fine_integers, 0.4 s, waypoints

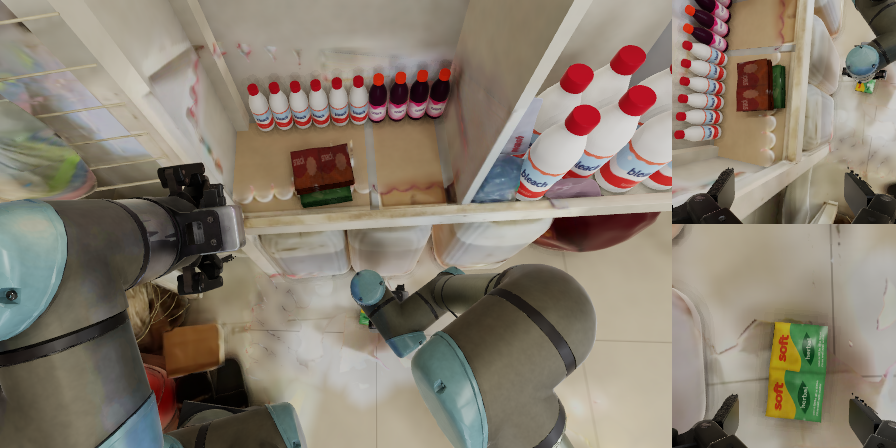R 356 92 120, 3 -9 -100, -100 -6 -2, 87. L 339 318 774, 44 -1 -90, -88 -22 -43, 88. Camera 177 108 1241, 35 11 -93, 12 -99 -7
35555,9164,12029,22484,-21212,1286,8744,33878,31823,77380,-21927,17643,-5232,8757

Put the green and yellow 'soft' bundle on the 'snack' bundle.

34853,7828,6350,21555,-21453,1484,8727,33877,31823,77386,-21934,17650,-5228,8760
